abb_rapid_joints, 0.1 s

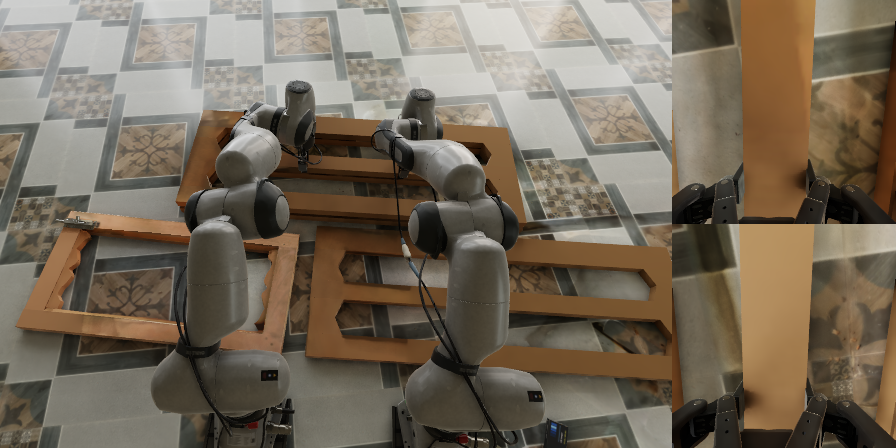R joints 3 58 4 -65 -3 123 95, 763 -165 45, 0 1 -100, -100 -2 0, 58. L joints 7 60 -18 -65 19 122 -105, 763 171 48, 0 1 -100, 100 2 0, 58. Camera -88 34 1187, 48 1 -88, 6 -100 2
T_ROB_R: MoveAbsJ [2.9,58.5,3.9,-65.0,-3.0,123.4,94.9], vmax, fine, tool0;
T_ROB_R: g_MoveTo 58.0;
T_ROB_L: MoveAbsJ [6.7,59.9,-18.3,-65.0,18.7,122.2,-105.2], vmax, fine, tool0;
T_ROB_L: g_MoveTo 58.1;

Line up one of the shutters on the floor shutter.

T_ROB_R: MoveAbsJ [3.2,60.9,3.3,-63.0,-3.2,123.6,95.9], vmax, fine, tool0;
T_ROB_R: g_MoveTo 17.8;
T_ROB_L: MoveAbsJ [6.2,62.7,-18.3,-62.2,19.1,122.0,-103.2], vmax, fine, tool0;
T_ROB_L: g_MoveTo 17.8;
